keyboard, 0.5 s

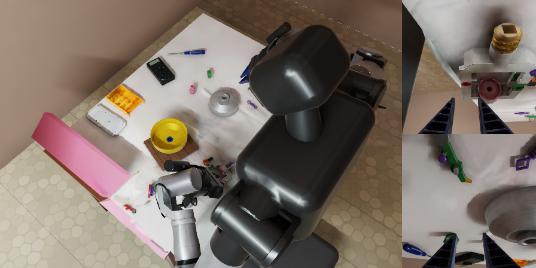R 168 1080 899, -46 88 11, -21 1 -98, 32. L 62 1102 447, 44 83 34, -60 0 80, 29. Camera 1153, -1 86 50, 100 1 0

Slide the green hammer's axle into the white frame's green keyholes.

R> d52 f13 w2 k2 e6 j1
